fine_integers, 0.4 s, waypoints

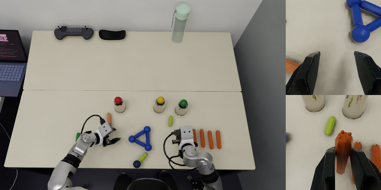R 277 -163 85, 75 8 -66, 8 -100 -3, 18. L 294 123 47, 30 -72 -62, -88 -46 10, 46. Camera 39 2 1020, 42 -1 -91, -4 -100 -1
27712,-16267,8471,-28059,-987,-12747,1788,29421,12298,4733,21132,-12108,9311,4579

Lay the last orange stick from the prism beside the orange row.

27762,-16695,4501,-29641,593,-10695,1438,33225,14170,6542,25623,-7032,9631,3676
